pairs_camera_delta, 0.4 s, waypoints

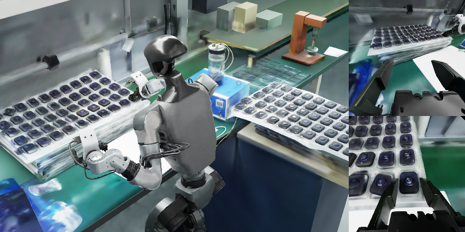R -171 -85 1890, -54 19 82, 73 -37 57, 46. L -299 105 1480, -38 -26 89, 91 -26 31, 82. Camera 1084, 0 -84 -54

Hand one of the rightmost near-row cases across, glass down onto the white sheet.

R: position x=+1 y=+3 z=+2 rotation rx=-0.5 ry=+0.2 rz=+0.2 | L: position x=+0 y=+0 z=+0
